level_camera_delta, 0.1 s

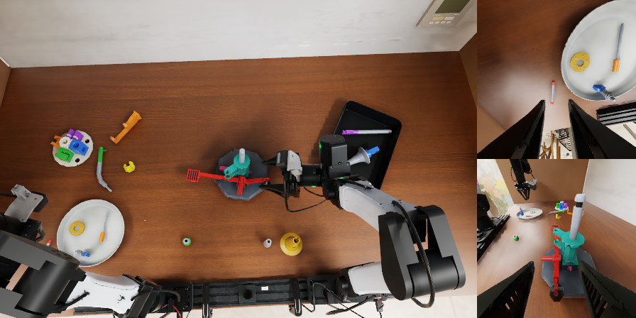R 72 779 262, -95 30 12, 13 2 99, 64. L -519 806 111, -1 100 3, 97 1 -23, 34. Camera 903, 0 93 37, 100 0 0

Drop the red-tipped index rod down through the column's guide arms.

R499498501500500500501 L484523491496509500499
